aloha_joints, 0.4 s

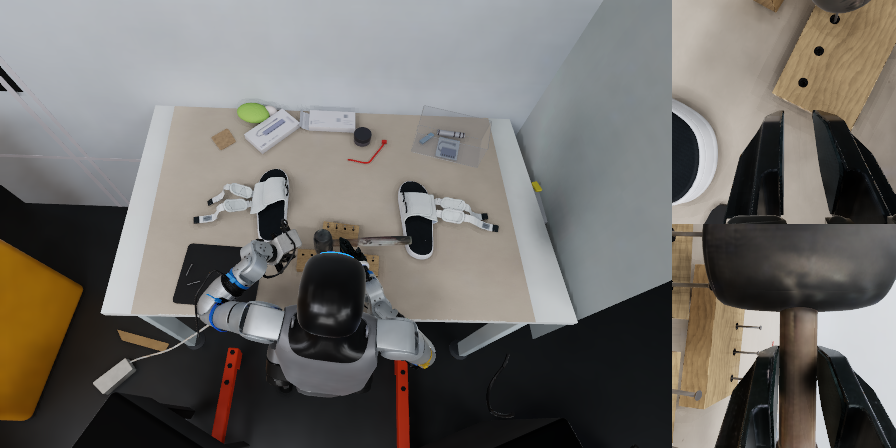R joints -11 -28 43 -34 -74 22 24, 283 -5 91, 84 52 -16, 14 8 99, 20. L joints -19 53 -6 -46 -8 78 -54, 248 135 63, 41 -43 -80, -84 -53 -15, 16. Camera -175 -16 1037, 48 3 -88, 10 -99 2
[-0.330, 0.928, -0.108, -0.803, -0.141, 1.358, -0.948, 0.20, -0.188, -0.481, 0.753, -0.591, -1.293, 0.381, 0.411, 0.24]

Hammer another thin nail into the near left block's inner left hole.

[-0.310, 1.495, -0.138, -0.529, -0.158, 1.070, -1.241, 0.20, -0.184, -0.489, 0.762, -0.580, -1.290, 0.386, 0.452, 0.00]
